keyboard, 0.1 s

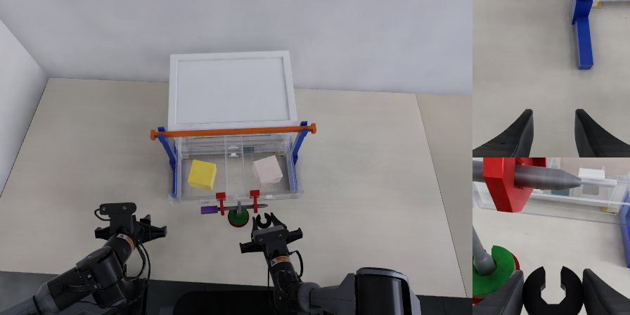R 76 833 189, -20 45 87, 97 -2 23, 44. L -247 780 178, 0 80 60, 100 -2 2, 31. Camera 937, 0 91 41, 100 0 0

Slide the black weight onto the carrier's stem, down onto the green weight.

R> a8 r1 s5 q1 x44
